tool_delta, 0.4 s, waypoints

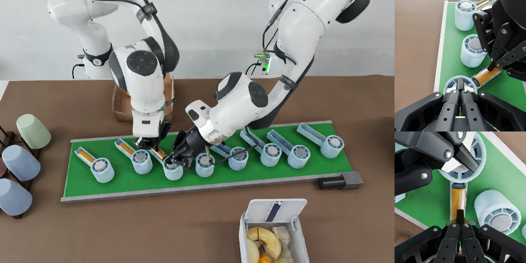R -115 799 525, 0 100 -1, -72 -1 -70, 0. L -64 780 466, -64 76 -9, -12 1 99, 0. Camera 880, 2 80 59, 100 -2 0

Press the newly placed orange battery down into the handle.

R499498523501499501499 L488505505499498499499
